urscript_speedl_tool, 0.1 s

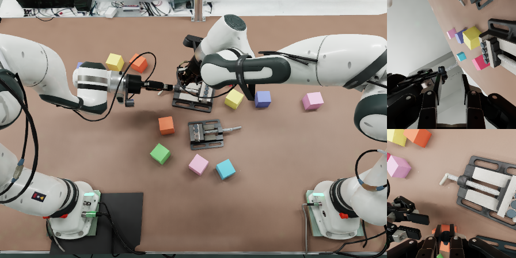R -45 826 518, -45 89 0, 89 44 13, 15. L -109 843 506, 97 24 2, -22 88 42, 32. Camera 1035, -1 93 36, 100 1 0

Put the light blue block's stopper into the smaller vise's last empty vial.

speedl(in_tool([-0.004, -0.002, 0.002, 0.00, 0.00, 0.00]), a=5) # right
rq_move(210) # right
speedl(in_tool([0.000, -0.001, 0.034, 0.05, 0.01, -0.08]), a=5) # left
rq_move(166) # left
